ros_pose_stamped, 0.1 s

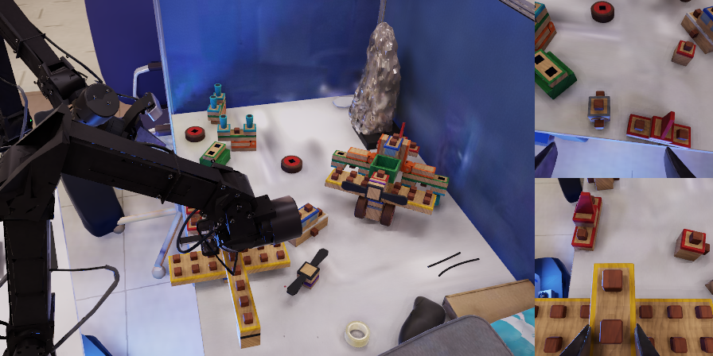R 349 -213 103, 13 69 -71, 98 -18 0, 31. L 295 35 130, 77 -12 -63, -9 -99 7, 76. Camera 161 -819 740, 31 71 -63, 92 -40 0
right_pose: {position: {x: 0.3493, y: -0.2130, z: 0.1035}, orientation: {x: -0.710, y: -0.592, z: -0.292, w: 0.244}}
right_gripper: {position: 0.0312}
left_pose: {position: {x: 0.2947, y: 0.0347, z: 0.1303}, orientation: {x: 0.901, y: -0.025, z: 0.429, w: 0.052}}
left_gripper: {position: 0.0764}

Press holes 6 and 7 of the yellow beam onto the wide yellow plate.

right_pose: {position: {x: 0.3492, y: -0.2120, z: 0.1026}, orientation: {x: -0.710, y: -0.592, z: -0.292, w: 0.246}}
right_gripper: {position: 0.0000}
left_pose: {position: {x: 0.2947, y: 0.0347, z: 0.1302}, orientation: {x: 0.902, y: -0.025, z: 0.428, w: 0.052}}
left_gripper: {position: 0.0773}
